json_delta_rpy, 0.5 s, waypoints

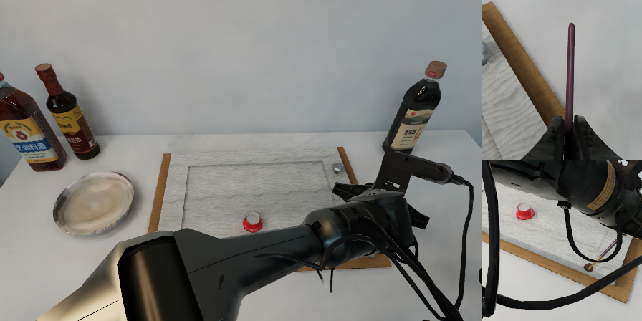R 126 -222 199, 77 45 -45, 51 -86 0, 99. L 346 -230 96, 63 -38 -67, -52 -86 0, 4. Camera 17 15 540, 70 1 -72, -1 -100 -2

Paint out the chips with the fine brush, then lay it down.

{"right": {"position": {"x": 0.0, "y": 0.2, "z": -0.2}, "grip": 1.00}, "left": {"position": {"x": 13.9, "y": 7.6, "z": 22.3}, "rotation": {"roll": -0.3, "pitch": -0.3, "yaw": 0.2}, "grip": 0.00}}
